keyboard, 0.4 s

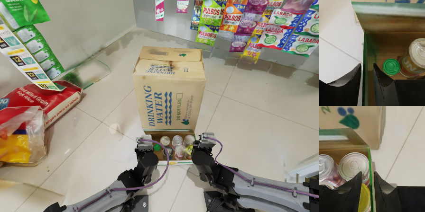R 166 696 322, 0 26 97, 100 7 -2, 19. L -77 710 314, -3 30 95, 100 0 3, 18. Camera 797, -2 78 63, 100 2 0

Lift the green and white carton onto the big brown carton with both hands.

R> d1 r7 w2 x19 L> a2 r6 w2 i1 q1 l1 x18
